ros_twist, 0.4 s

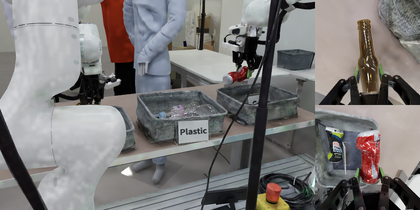R 459 -376 151, 11 -2 -99, 97 21 11, 52. L 580 262 25, 0 0 -100, -72 70 0, 52. Camera -504 401 438, 88 -34 -34, -36 -93 0

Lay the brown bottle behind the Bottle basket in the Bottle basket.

right_twist: {linear: {x: -0.084, y: -0.188, z: -0.101}, angular: {x: -0.10, y: -0.06, z: -0.29}}
right_gripper: {position: 0.012}
left_twist: {linear: {x: 0.000, y: 0.000, z: 0.001}, angular: {x: 0.00, y: 0.00, z: 0.00}}
left_gripper: {position: 0.030}
